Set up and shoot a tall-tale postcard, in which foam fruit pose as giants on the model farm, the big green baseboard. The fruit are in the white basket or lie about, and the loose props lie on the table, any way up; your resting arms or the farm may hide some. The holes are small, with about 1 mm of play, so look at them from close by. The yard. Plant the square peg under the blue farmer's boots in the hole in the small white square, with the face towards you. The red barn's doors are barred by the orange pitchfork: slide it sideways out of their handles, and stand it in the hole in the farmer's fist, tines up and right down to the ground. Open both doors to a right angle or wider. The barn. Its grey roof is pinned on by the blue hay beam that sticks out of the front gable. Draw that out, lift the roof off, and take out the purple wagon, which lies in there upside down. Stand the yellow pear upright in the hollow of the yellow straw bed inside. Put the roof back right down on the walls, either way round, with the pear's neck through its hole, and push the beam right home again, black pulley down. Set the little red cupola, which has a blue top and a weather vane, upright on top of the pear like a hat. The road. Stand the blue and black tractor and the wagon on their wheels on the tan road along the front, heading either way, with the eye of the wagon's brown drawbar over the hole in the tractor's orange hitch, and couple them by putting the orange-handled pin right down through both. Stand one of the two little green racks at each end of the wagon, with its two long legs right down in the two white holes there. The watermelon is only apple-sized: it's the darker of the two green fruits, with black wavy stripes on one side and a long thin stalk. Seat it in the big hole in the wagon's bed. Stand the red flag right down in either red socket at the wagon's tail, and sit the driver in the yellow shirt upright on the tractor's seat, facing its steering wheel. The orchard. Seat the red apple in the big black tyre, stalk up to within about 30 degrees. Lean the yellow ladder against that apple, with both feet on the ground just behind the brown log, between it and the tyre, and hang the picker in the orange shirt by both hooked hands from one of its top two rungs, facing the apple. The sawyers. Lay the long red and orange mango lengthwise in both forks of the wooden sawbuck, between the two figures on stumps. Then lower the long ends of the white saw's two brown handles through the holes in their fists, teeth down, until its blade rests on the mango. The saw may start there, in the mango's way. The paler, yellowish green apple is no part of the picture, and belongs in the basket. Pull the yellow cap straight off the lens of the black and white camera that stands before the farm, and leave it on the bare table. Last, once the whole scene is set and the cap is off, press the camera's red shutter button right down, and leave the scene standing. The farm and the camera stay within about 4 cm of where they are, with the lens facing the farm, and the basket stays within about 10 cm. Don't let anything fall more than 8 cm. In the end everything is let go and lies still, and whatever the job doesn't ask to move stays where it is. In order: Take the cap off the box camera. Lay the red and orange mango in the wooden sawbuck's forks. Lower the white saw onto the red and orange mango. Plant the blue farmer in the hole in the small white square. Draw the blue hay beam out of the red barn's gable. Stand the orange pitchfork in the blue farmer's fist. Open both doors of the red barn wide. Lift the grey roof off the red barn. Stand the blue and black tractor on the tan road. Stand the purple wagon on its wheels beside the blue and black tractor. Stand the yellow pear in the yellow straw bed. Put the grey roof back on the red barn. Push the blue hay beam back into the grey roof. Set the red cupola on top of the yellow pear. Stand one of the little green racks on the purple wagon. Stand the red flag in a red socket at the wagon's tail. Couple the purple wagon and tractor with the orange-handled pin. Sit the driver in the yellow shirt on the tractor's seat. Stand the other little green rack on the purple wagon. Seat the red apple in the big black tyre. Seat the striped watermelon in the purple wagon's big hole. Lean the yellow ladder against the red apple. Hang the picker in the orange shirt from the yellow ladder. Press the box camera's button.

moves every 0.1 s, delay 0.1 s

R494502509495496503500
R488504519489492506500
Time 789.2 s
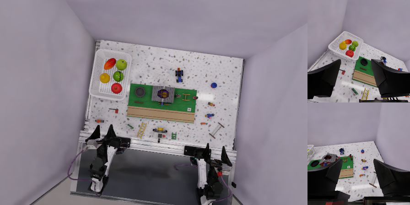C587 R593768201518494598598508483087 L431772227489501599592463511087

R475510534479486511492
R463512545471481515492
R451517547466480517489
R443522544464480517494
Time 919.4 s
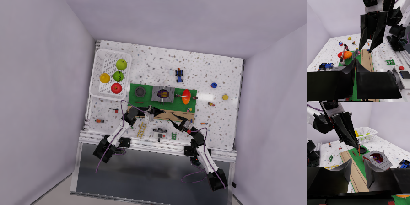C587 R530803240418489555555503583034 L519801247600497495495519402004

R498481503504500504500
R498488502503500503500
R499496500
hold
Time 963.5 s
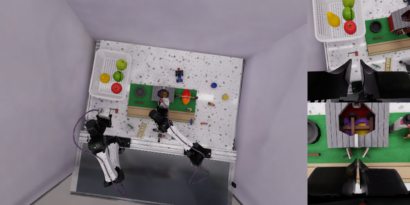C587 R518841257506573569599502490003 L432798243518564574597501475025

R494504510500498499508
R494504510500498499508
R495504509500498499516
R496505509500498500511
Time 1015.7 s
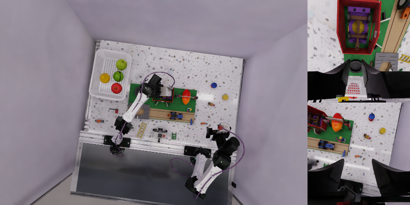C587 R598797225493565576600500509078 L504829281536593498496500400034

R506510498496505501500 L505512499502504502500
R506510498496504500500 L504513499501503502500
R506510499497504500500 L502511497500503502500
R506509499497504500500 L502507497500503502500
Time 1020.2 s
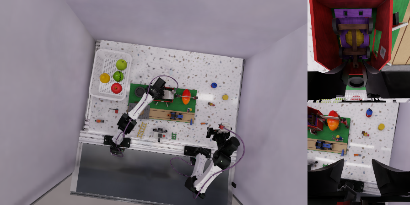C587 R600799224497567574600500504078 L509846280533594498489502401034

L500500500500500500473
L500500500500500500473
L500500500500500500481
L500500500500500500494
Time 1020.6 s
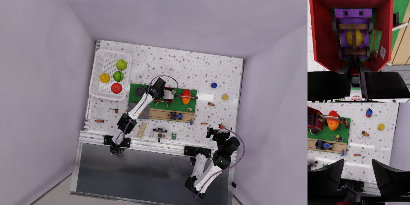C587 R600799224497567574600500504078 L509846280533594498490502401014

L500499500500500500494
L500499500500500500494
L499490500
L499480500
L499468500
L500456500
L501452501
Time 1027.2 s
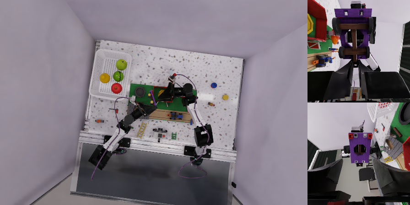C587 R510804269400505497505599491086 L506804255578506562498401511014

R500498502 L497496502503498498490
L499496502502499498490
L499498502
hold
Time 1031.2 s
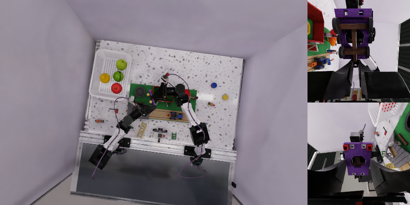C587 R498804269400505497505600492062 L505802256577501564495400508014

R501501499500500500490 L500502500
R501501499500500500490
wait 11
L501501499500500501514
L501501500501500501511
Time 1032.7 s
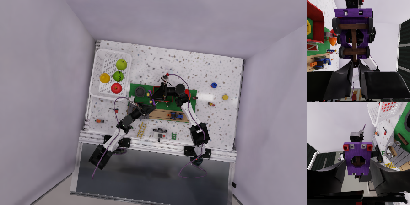C587 R498804269400505497505600492062 L505803255577502564495400509014

L500500500501500500510
R500497500 L500498501
R500497500 L500498501
R500497500
R500497500 L492502495500499500500
R500497500 L485504490
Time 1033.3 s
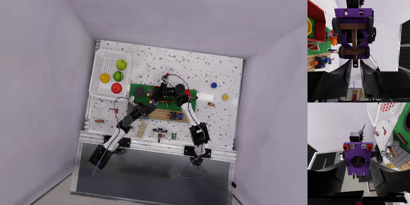C587 R499805269400505497506599492062 L505804255577503563496401509025

R500497500 L483505487499499501500
R500497500 L483500487
R500498500 L486498489500500500500
R500498500 L488501490
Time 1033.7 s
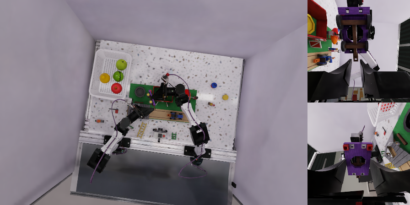C587 R498805269400505498506600492062 L501803252577501564495400508025

R500498500 L491505492
R500498500 L493505493
R500498500 L493505493
R500498500 L491505493
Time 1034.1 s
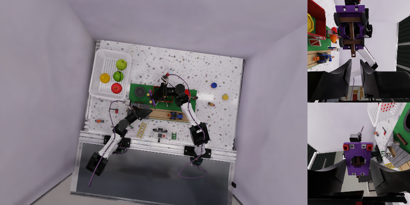C587 R498805269400505498506600492062 L499802250577500564495400507025

R500498500 L491506493
R500498500 L492507494
R500498500 L495508496
R500498500 L497509497
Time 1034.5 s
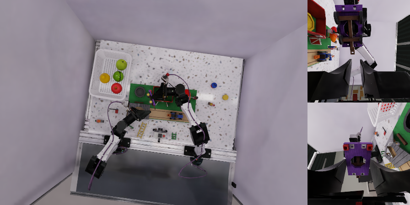C587 R498805269400505498506600492062 L496801248577500564494400506025

L499508498
L499507498
L499506499
L499505499
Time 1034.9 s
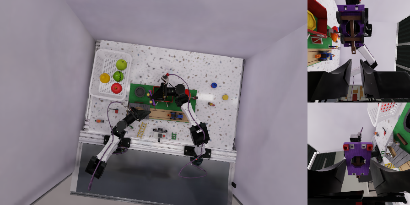C587 R498805269400505498506600492062 L496802248577501564495400507025

L499505499
L499503499
hold
hold
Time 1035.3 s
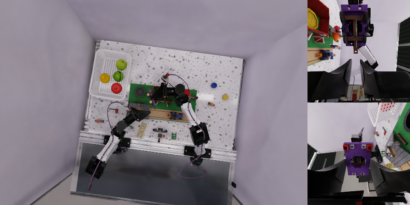C587 R498805269400505498506600492062 L496803247577503564496400509025

hold
hold
L495502508503497505500
L491504515506495511500
L479506527511491523500
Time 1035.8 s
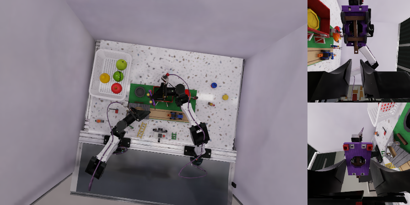C587 R498805269400505498506600492062 L495804248576504565498400509025

L471503535516489532500
R492502501506502496490 L460496538519490540500
R485504502512503493490 L454497535519492545500
R476509500523504486490 L445502525515494550500
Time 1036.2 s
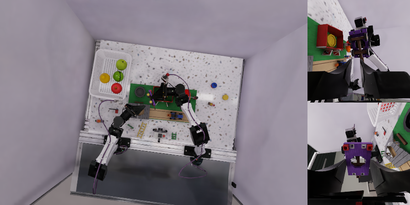C587 R498805269400506498507600493062 L484805259564515575525403498025

R469514497531504479490 L441507515511496552500
R473521491535501473490 L436506502507500554500
R481528487537499468490 L433503493505503554500
R495534483536494464490 L431500479501506555500
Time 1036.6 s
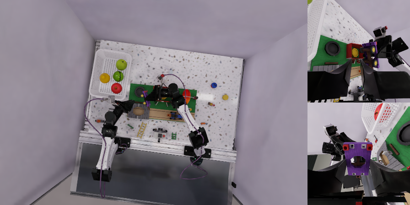C587 R489805268402521505522596520062 L465805265546532583567426492025

R506538480534491462490 L432498468498509555500
R516536475532485461490 L441496457495512550500
R523533470530481461490 L449495452493514545500
R530529467528476461490 L462497454492514536500
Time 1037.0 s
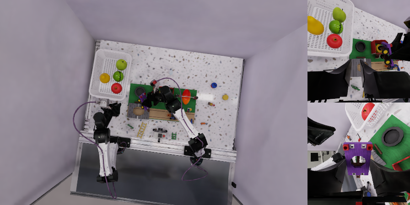C587 R487811263413548510546573551062 L443801259527549583594466490025

R535526465527472462490 L474498458492514529500
R539529464525469462490 L485497466493513521500
R541534464523467463490 L491495473494511516500
R543540466520465464490 L495494481496509511500
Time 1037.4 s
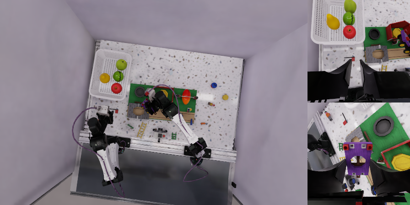C587 R495816254431572508550539577062 L433800247518561578598493483025

R543544469518464465490 L498492486498507507500
R542544472514466468490 L500492492499505504500
R541542475510468470490 L502490495501504502500
R533536481507473477490 L503489498502503501500
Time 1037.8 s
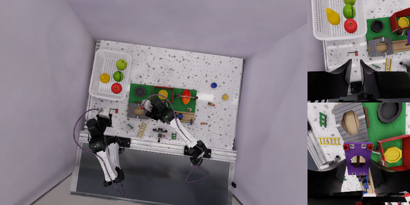C587 R504825247452588506531510595062 L432801243517565574598500478025

R527531485505478482490 L503489500502502500500
R520529488502485487490 L503488501
R514528490500490491490 L503488501
R508525492499494494490 L502490501
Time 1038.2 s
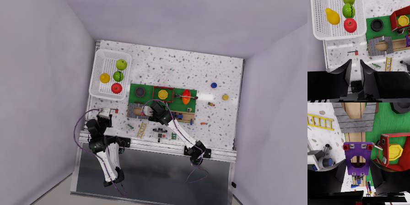C587 R510832244465594504514501599062 L432800243517565574597501477025

R505522494499495496490 L502495501
R503516495499496497490
R502513495498496498490
R503512494498496497490
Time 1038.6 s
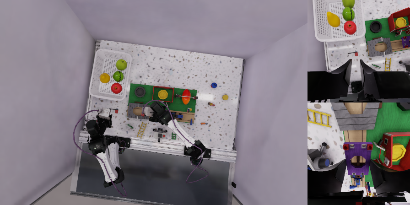C587 R511835244466594505513500599062 L432798243518564575597501476025

R503512493497497497490
R504512492497497497490
R504512492497497497490
R504511492497497497490
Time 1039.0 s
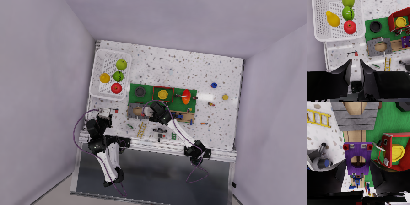C587 R511835244467594505512499599062 L432798243518564574597500476025

R502508494498498498490
R501506496
R501505497
R501504499
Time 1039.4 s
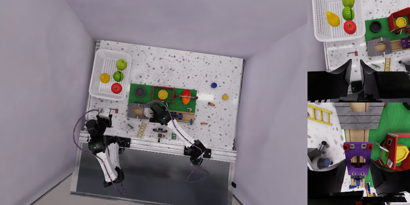C587 R512837243468595503510500600062 L432798243518564574597500476025

R500502500
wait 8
R499507500
R498511499
R498516499
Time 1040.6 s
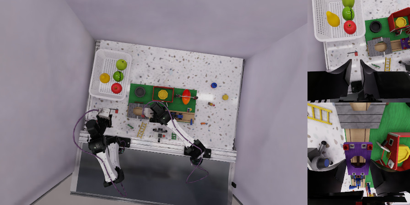C587 R512838243468595502510501600062 L432798243518564574597500476025

R498517499
R498516500
R497511501
R496509501
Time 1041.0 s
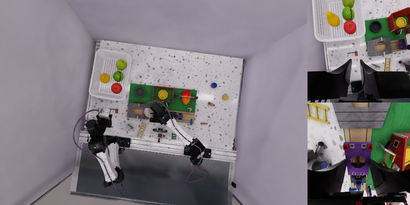C587 R513843242469595501510502600062 L432798243518564574597500476025

R497508501
R497509500
R498510499
R498509499
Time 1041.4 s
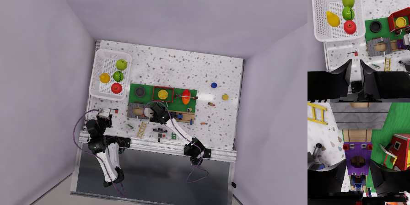C587 R512845242469595502510501600062 L432798243518564574597500476025

R498507499
R498504500
R498502500
R498502499
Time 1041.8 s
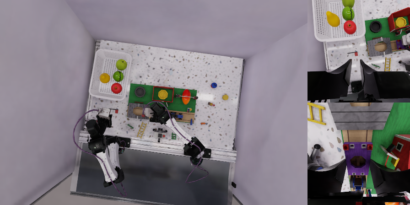C587 R512846243469595502510501600062 L432798243518564574597500476025

R498502499
R498502499
R499502499
R500502499
R500501499
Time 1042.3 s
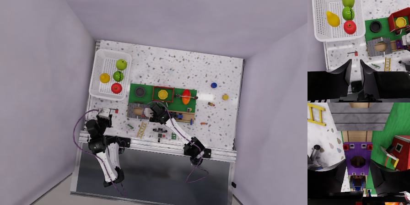C587 R512847243468595502509501600062 L432798243518564574597500476025

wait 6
R500501499499500500523
R500501499499500500523
R500501499499500500520
hold
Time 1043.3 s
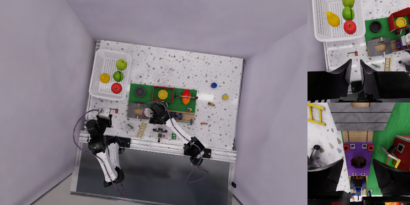C587 R512847242469595502509501600083 L432798243518564574597500476025

R500497501
R500497501
R500497501
R500488503501500501500
R500479506502500501500
R503471504
R506464503
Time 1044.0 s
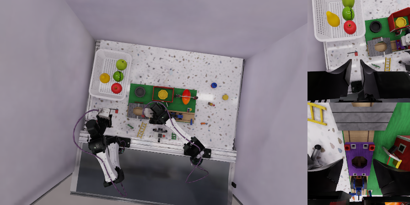C587 R512847242469595501509502600084 L432798243518564574597500476025

R509465501501500500500
R511465499
R508465500
R507468501503499502500
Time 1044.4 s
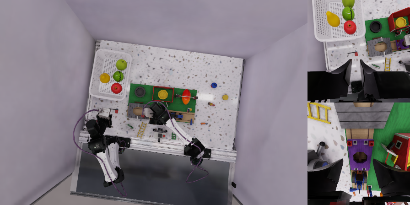C587 R513842241470595499509503600084 L432798243518564574597500476025

R506473503503499502500
R504477505503499502500
R503479505504499502500
R503480505504499502500
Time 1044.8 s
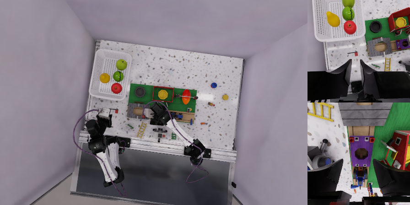C587 R514840240471596499510504599084 L432798243518564574597500476025

R502481505504499503500
R502481505504499503500
R502482506504499503500
R501486505503499502500
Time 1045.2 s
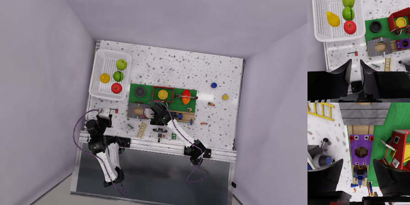C587 R514837241470595500509503600084 L432798243518564574597500476025

R500494503
hold
R501505498
R501505499
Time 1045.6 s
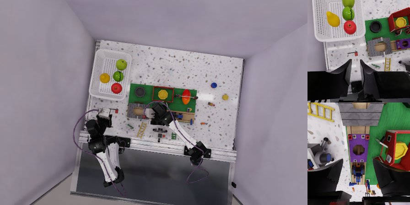C587 R514834242468595502508500600084 L432798243518564574597500476025

R500504499
R500505499
R500504499
R500504499
R500504499
R500504499
R500504499
R510497504500504501500 L494501509496494498515
R520490509500508502500 L488502518492487497515
R539480516501515504500 L480505537486475494538
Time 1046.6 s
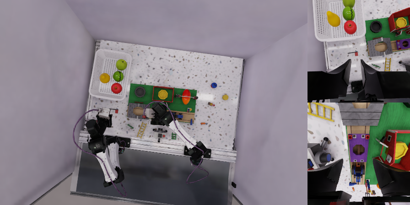C587 R515834242468595502509501600084 L431798244517565574598500478034

R555469519503521507500 L475509551482465492528
R566459516505525509500 L473516563482457492540
R569454513506527511500 L471520568483450494522
R569456506506528511500 L474526570488448498515
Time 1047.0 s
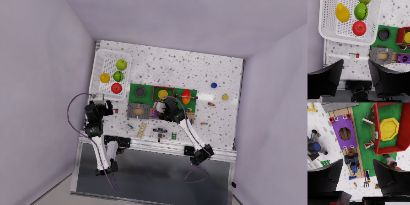C587 R532827250465593512529499596084 L425802259502579562599492507079

R569463500504529511500 L476528570493447502500
R569468491504530510500 L479531569499448506500
R569469486504531511500 L481536569501448508500
R567470478506532511500 L484539564505452510500
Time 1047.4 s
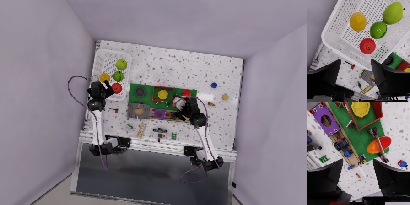C587 R556815252463588530558496582084 L420814282477586546586496550087

R566471474507532511500 L487540559507455512500
R563475466508533511500 L489534544508464512500
R560477462509534511500 L489527534509470512500
R553482458509534510500 L487518520508480510500
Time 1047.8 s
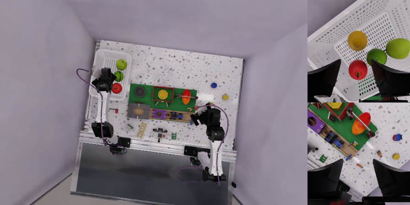C587 R579805245470581551583496556084 L419829300455583534562502578087

R546485457510534509500 L485513512506487508500
R534490461509529508500 L487508506504492506500
R525495466508525507500 L489508502502495505500
R515499475506519506500 L491510497499496504500
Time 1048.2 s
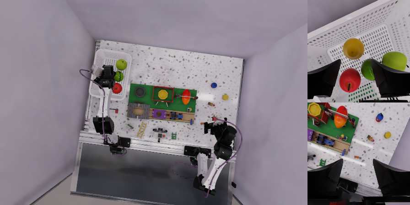C587 R596799231487572568597496523084 L417832306448578535553498585087

R510501482505515506500 L492511494497497504500
R505502488504510505500 L493512491496497504500
R504502492503508504500 L493511490495497504500
R501502496502504504500 L493511489495497504500
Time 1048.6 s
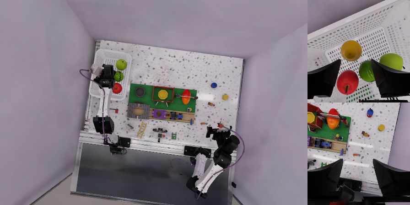C587 R600799224496568573600498507084 L417832307448577537553496585087

R499502499501502503500 L493511488495497503500
R499503501501502503500 L495511489495497503500
R498503501 L496509491496498502500
R499503501 L497505494497499501500
